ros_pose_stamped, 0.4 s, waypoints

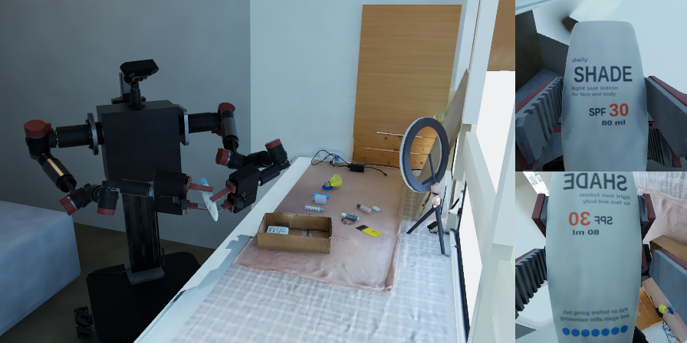R 675 76 298, 42 89 -15, -41 4 -91, 70. L 707 84 287, 29 -94 -19, 40 -6 91, 52. Base. Head 28 46. Camera 1875 -318 843, -85 40 -34, 42 91 0
right_pose: {position: {x: 0.6754, y: 0.0758, z: 0.2985}, orientation: {x: -0.692, y: 0.310, z: -0.014, w: 0.651}}
right_gripper: {position: 0.0700}
left_pose: {position: {x: 0.7067, y: 0.0844, z: 0.2873}, orientation: {x: 0.729, y: 0.256, z: -0.021, w: 0.635}}
left_gripper: {position: 0.0524}
base: {forward: 0.0000, left: 0.0000, turn_left: 0.000}
head: {pan: 0.489, tilt: 0.801}

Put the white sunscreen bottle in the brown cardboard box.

right_pose: {position: {x: 0.6750, y: 0.0769, z: 0.3002}, orientation: {x: -0.690, y: 0.311, z: -0.012, w: 0.654}}
right_gripper: {position: 0.0124}
left_pose: {position: {x: 0.7064, y: 0.0844, z: 0.2869}, orientation: {x: 0.729, y: 0.255, z: -0.021, w: 0.635}}
left_gripper: {position: 0.0124}
head: {pan: 0.488, tilt: 0.801}
